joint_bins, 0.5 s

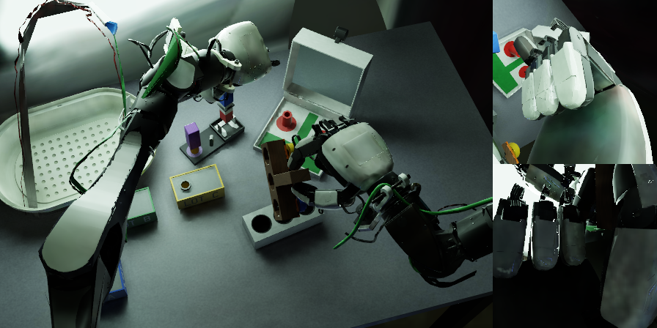R joints -43 -55 24 43 81 -92, 372 -61 193, 30 89 -33, -89 13 -44, 17, tips 42 94 67, 45 51 72, 24 75 5, 38 73 -10, 51 70 -25. L joints 8 -99 109 126 -33 -17, 606 -27 158, 1 -1 -100, 32 -95 1, 40, tips 34 -101 76, 36 -36 79, 22 -73 12, 37 -72 -1, 51 -71 -14. Camera -18 164 1008, 46 -17 -87, -35 -94 0

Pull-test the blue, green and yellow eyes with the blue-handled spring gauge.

128 128 128 128 128 128 0 128 128 128 128 128 128 128 128 128 128 128 128 128 128 128 138 124 133 112 132 146 96 128 128 128 128 128 128 128 128 128 128 128 128 128 128 128
